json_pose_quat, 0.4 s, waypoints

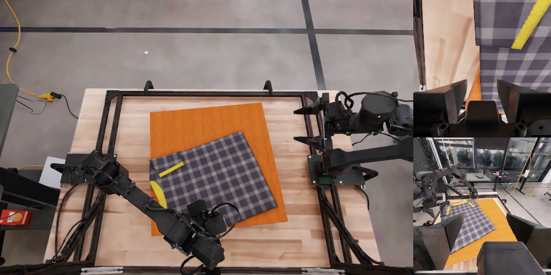R 25 -240 374, 12 94 -33, 99 -13 0, 80. L -241 -6 142, 16 -46 -87, 94 34 0, 41. Camera -307 19 1024, 41 0 -91, 1 -100 0
{"right": {"position": [0.025, -0.240, 0.374], "rotation": [0.383, -0.611, -0.538, -0.436], "gripper": 0.080}, "left": {"position": [-0.241, -0.006, 0.142], "rotation": [0.207, 0.555, 0.792, -0.148], "gripper": 0.041}}

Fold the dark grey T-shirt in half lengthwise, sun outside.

{"left": {"position": [-0.245, -0.009, 0.125], "rotation": [0.205, 0.553, 0.793, -0.153], "gripper": 0.042}}
